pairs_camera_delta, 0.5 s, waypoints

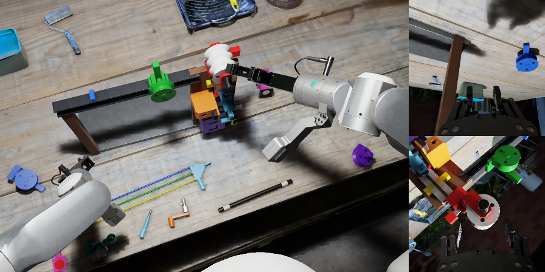R 78 -123 748, -67 -30 68, -68 -10 -72, 67. L -322 79 948, -37 -15 92, -73 66 -19, 31. Camera 1067, 0 -39 -92

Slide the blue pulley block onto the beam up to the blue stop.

R: position x=+0 y=+0 z=+0 grip=+1 | L: position x=-55 y=+23 z=+34 rotation rx=-6.2 ry=+2.1 rz=-7.9 grip=+1
